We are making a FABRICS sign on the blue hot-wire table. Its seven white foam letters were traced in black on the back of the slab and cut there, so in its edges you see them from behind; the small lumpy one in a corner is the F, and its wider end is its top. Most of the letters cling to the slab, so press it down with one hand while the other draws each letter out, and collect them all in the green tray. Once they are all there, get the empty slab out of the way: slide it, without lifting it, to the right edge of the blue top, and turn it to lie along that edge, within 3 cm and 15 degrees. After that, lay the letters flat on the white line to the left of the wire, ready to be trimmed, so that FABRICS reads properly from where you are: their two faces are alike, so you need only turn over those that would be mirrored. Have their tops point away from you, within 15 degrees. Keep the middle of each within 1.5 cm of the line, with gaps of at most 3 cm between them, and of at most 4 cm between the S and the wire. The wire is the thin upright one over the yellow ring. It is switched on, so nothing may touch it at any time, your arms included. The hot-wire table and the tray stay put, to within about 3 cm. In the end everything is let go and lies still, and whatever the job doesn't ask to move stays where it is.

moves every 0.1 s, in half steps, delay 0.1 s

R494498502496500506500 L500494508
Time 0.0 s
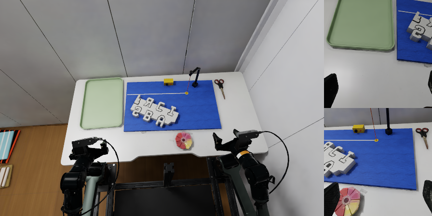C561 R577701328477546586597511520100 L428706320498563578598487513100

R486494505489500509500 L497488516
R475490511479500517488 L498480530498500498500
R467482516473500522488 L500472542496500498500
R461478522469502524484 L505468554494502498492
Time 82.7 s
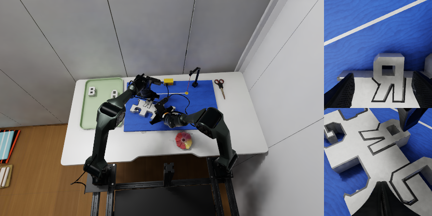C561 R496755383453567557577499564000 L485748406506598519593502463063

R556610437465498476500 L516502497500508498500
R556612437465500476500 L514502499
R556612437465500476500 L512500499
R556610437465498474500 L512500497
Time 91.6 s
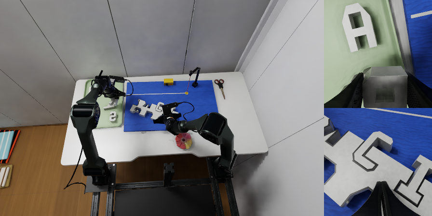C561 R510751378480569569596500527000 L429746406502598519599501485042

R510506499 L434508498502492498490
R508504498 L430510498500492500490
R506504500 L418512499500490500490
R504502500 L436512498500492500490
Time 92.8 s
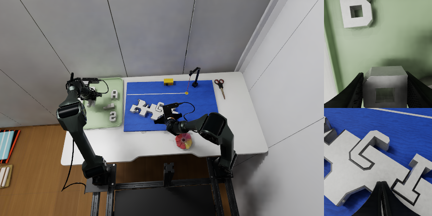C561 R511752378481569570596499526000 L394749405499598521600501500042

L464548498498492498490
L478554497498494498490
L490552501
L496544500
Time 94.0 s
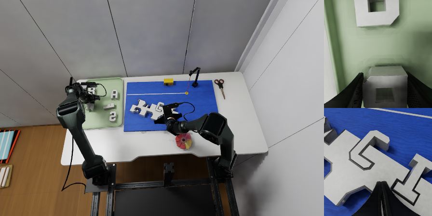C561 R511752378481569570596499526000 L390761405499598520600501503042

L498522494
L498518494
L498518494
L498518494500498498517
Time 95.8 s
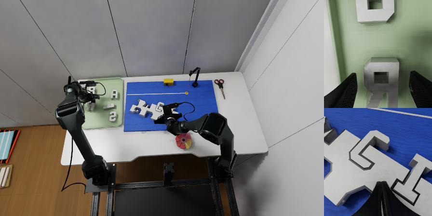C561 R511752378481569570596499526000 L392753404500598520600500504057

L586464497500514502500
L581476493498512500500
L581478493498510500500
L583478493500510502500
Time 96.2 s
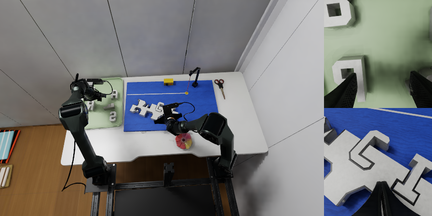C561 R511752378481569570596499526000 L405750404501598520600499498057

L589478493500510502500
L590478495502510502500
L590478499502510502500
L588478499502510502500
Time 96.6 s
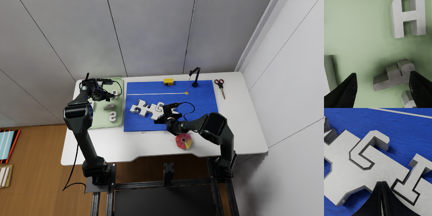C561 R511752378481569570596499526000 L420748403502598519600499493057

L562480500504506502500
L562482498502506502500
L570482496502508502500
L584482497502510502500
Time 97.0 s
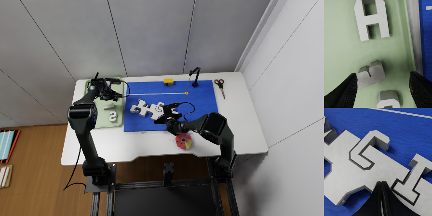C561 R511752378481569570596499526000 L431747403503598519599499490057

L564482498502508502500
L562484498502508502500
L568482498502508502500
L582482497502508500500
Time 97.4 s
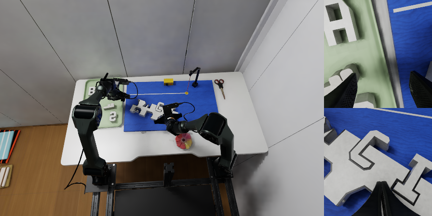C561 R511752378481569570596499526000 L442747402503598519599500486057

L564482498502508500500
L564484498502508502500
L570488498500508502500
L584488497500508502500
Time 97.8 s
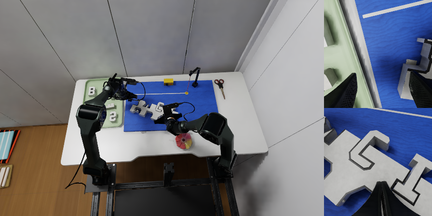C561 R511752378481569570596499526000 L454745402504598520598499482057

L564494496500508502500
L562496494500508502500
L568496496500508502500
L582496497500508502500
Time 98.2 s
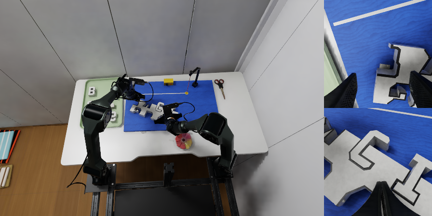C561 R511752378481569570596499526000 L465745402505598520598499478057

L562496496500506502500
L562496494498508504500
L568496494500508504500
L582498495500510504500
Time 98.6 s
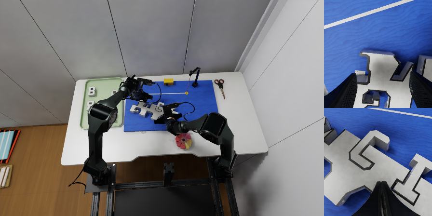C561 R511752378481569570596499526000 L477745401506598520597499475057

L562498494500508502500
L562498494500508502500
L566500496500508502500
L574500496500508502500
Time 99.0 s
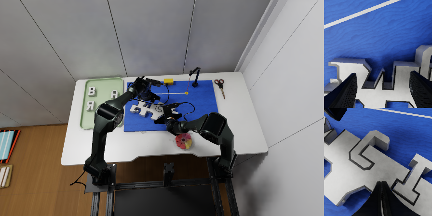C561 R511752378481569570596499526000 L488746401507598520596499471057

L553498493500506504500
L543498493500506504500
L536500496500506504500
L538500498500506502500
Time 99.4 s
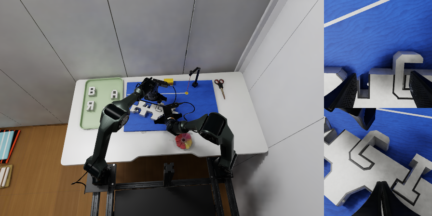C561 R511752378481569570596499526000 L497747400507598519595499468057

L536500496500506502500
L530498496500506502500
L520496495
L516496495
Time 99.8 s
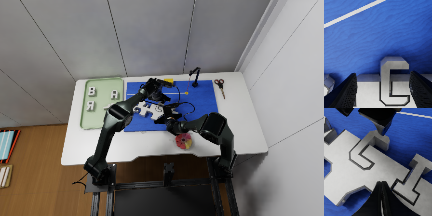C561 R511752378481569570596499526000 L501748400508598519594499466057

L516496497500504502500
L518498497
L520498495500506502500
L520498495500506502500
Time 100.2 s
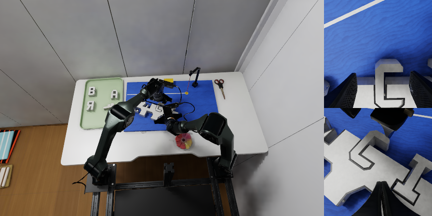C561 R511752378481569570596499526000 L504749400508598519594499465057

L514496495
L508494496
L504494496
L504494496
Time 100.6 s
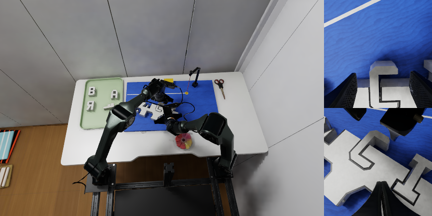C561 R511752378481569570596499526000 L505749400508598519593499464057

L504494496
L504492496
L504494498
L502496498
hold
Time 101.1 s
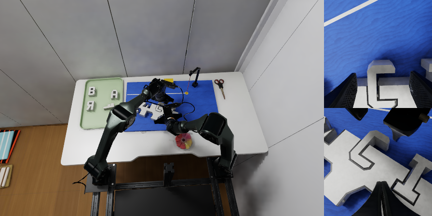C561 R511752378481569570596499526000 L506749400508598518593499463057

hold
hold
R498510504 L498514500
R498518508502500500500 L498530502
R500532508 L498550502
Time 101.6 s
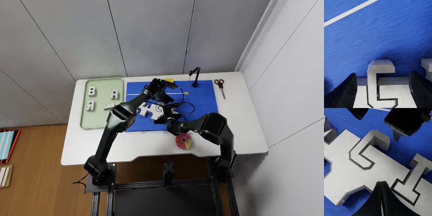C561 R511753378481569570596499527000 L506749400508598518593500463057

R502538506500498498500 L498564502
R508542494494498496500 L498556504
R517550485488500493500 L498542506
R519550481484500493500 L500522506
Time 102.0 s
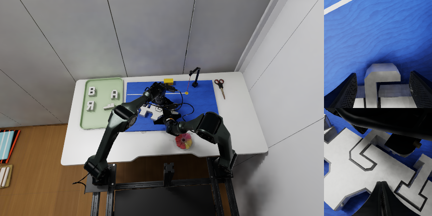C561 R510755379480567571596499528000 L505758399507598517593500462057

R524558475483500491500 L498510506
R526566471479500491500 L498506506
R530570470479500489500 L498504506
R530574466477500489500 L498504506
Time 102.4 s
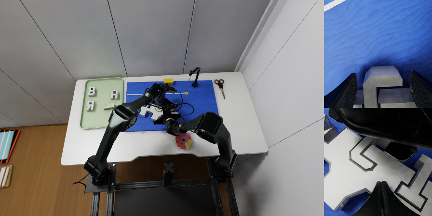C561 R510755379480567571596499528000 L505759399507598518593500462057

R530574468477500489500 L498504506
R530578466475500488500 L498504504502500500494
R532582462473500488500 L496504504502500500494
R534586460473500486500 L498502502
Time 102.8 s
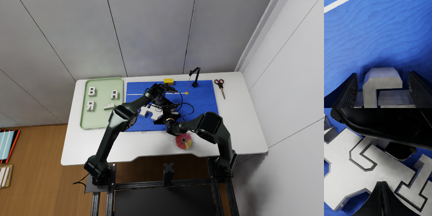C561 R510755379480567571596499528000 L505760400507598519592500462053

R535590458471500486500
R535590458471500486500 L500498500500500500483
R535588458471500486500 L500498500500500500483
R535588458471500486500 L500498500500500500474
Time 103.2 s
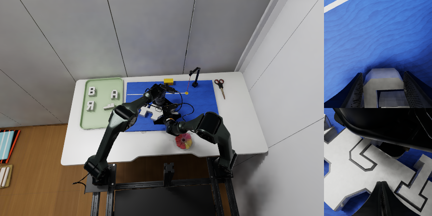C561 R510755379480567571596499528000 L505760400507598519592500462038

R535588458471500486500 L500498500500500500480
R535588458473500486500 L500498500500500500481
R535588458471500486500 L500498500500500500481
R535588458471500488500
R535588458471500486500
R535588458471500486500
R535588458471500486500
R535588458471500486500
R535588458471500488500
R535588458471500488500 L504492502
R535588458471500488500 L508486504
R535588458471500486500 L508472506
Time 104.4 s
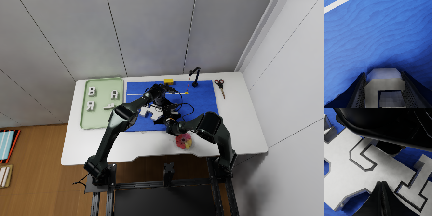C561 R510755379480567571596499528000 L505760400507598518593500462038

R535588458471500486500 L508460506
R535588458471500486500 L508448506
R535588458471500486500 L508438506
R535588458471500486500 L508438506
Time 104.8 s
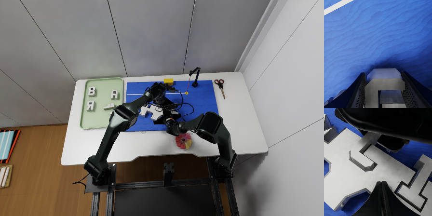C561 R510755379480567571596499528000 L505758400505598517593501463038

R535588458471500486500 L508438506
R535588458471500486500 L510444507504502496490
R535588458471500486500 L510450507506502494490
R535588458471500488500 L510458507506502494490
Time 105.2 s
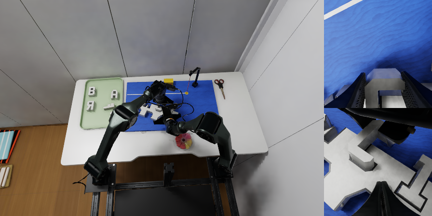C561 R510755379480567571596499528000 L505755400505599516593501463038

R535588458471500488500 L508462506506502494490
R535588458471502488500 L508474504
R537588456471502486500 L506484502
R537588456471500486500 L504490502
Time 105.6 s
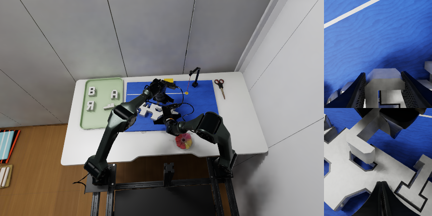C561 R510755379480567571596499528000 L506750401507598519593501462038

R535588458471500486500 L502492500
R535588458471500486500 L502496498
R535588458471500486500
R535588458471500486500
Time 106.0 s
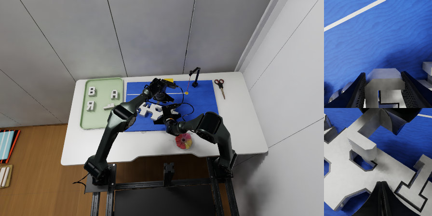C561 R510755379480567571596499528000 L506749401507598519593500462038

R535588458471500488500
R535588458471500488500
R530568464475502488500 L496490498498498500490
R526550471481502491500 L492476498
R517524481486500493500 L468476492498492502490
R511498491492502498500 L446478493500486500490
R508496492492502500500 L448488493500486500490
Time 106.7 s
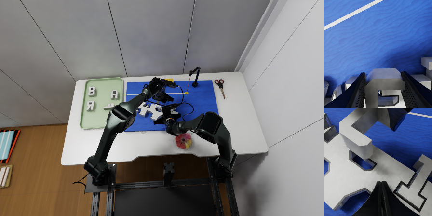C561 R510755379481568571596497528000 L503745399506598518593501464038

R508486494498504502500 L434498498500484500490
R504470500504504504500 L424502497502482498490
R500462504508504504500 L426502496502484498490
R510470493512508503500 L420502499502482498490
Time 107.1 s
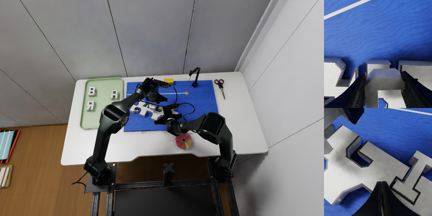C561 R512752378482568571597499526000 L492745397505598518596500472038

R521484481512512503500 L418502499502484498490
R530494472512516503500 L414502495502484498490
R525496475512516505500 L410504495502484498490
R521494481512514505500 L410504495502484500490
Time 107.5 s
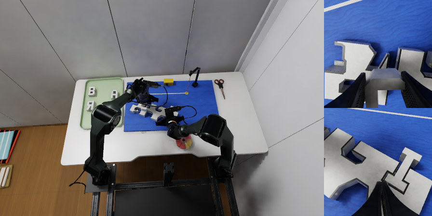C561 R515751374487564576598497519000 L478744395504598519598500480038

R517494485510512505500 L410506493502484500490
R513496491506508502500 L410506493502484500490
R506498496 L410506493502484498490
R504498500 L410506493502486498490
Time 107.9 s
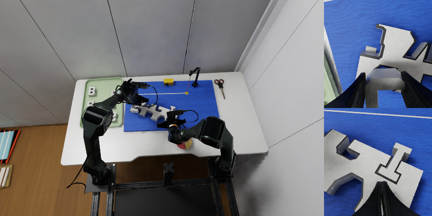C561 R517751372489561579599498515000 L463745393502598519599501489038

L410508491502486498490
R504500500 L412508491502486498490
R504500500 L412510491502484498490
L412510491502484498490
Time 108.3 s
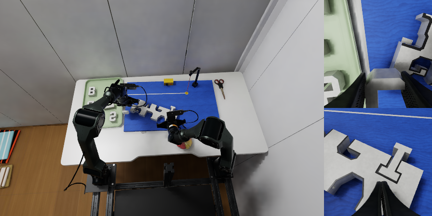C561 R517750372489560579599498515000 L449745391500598519600500497038

L413510489502484498490
L413510489502484498490
L413510489500484500490
L411512489500484500490
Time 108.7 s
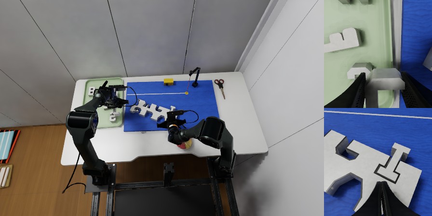C561 R517750372490560579599498514000 L434746389499598519600500506038

L411512489500486498490
L411512489502484498490
L413512489502484498490
L417512489502484498490
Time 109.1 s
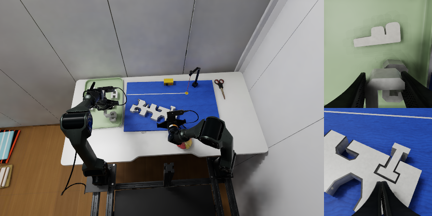C561 R517750372490560579599498514000 L420748386498598519599500514038

L417514489502484500490
L415518487500482500490
L436516490500486500490
L446526491500486498490
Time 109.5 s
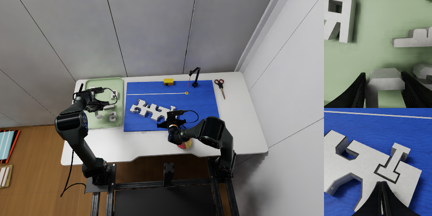C561 R517750372490560579599498514000 L406748385495598520597500524038

L450534491498484498490
L466550494498488498490
L478556495498492498490
L492556498
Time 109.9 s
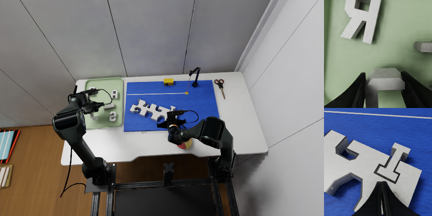C561 R517750372490560579599498514000 L401753384495598520596499528038

L496546498
L496538498
L496534496
L498534496
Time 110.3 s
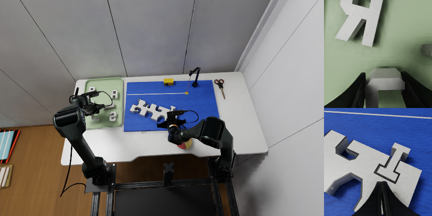C561 R517750372490560579599498514000 L401757384495598520596499529038

L498534496
L498532496
L498530496
L498528494
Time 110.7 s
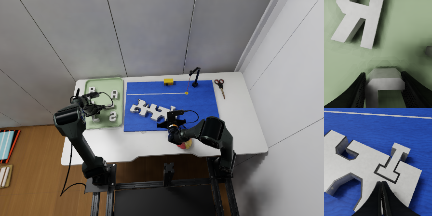C561 R517750372490560579599498514000 L401760384495598520596499529038

L498524494
L498520494
L498516494
L498516494
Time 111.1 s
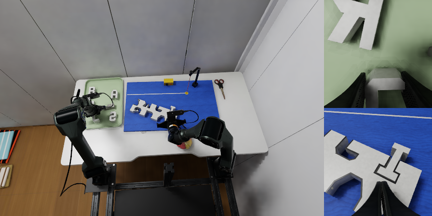C561 R517750372490560579599498514000 L401761384495598520596499529038

L498516494
L498514496
L498508496
L500504498500500500517
